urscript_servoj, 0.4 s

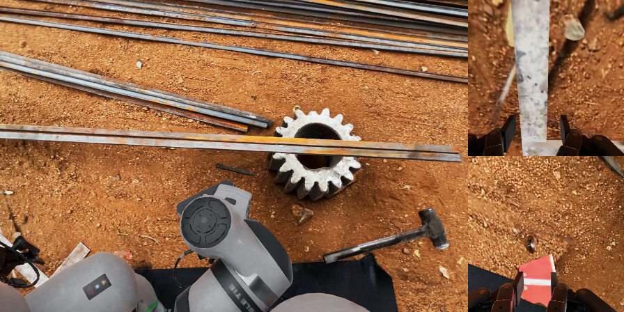R joints 29 -13 31 -171 8 156 17, 175 13 77, 3 -8 -100, 57 -82 8, 35. L joints 45 5 33 -168 2 156 13, 33 479 19, -11 -26 -96, 90 -44 2, 57. Camera 112 -5 860, 33 5 -94, 16 -99 0
servoj([0.5090, -0.2295, 0.5481, -2.9902, 0.1454, 2.7251, 0.2881]) # right
rq_move(154) # right
servoj([0.7872, 0.0838, 0.5821, -2.9259, 0.0360, 2.7141, 0.2231]) # left
rq_move(92) # left

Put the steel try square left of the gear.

rq_move(255) # right
servoj([0.7947, 0.1775, 0.5365, -2.9028, -0.0401, 2.7775, 0.2826]) # left
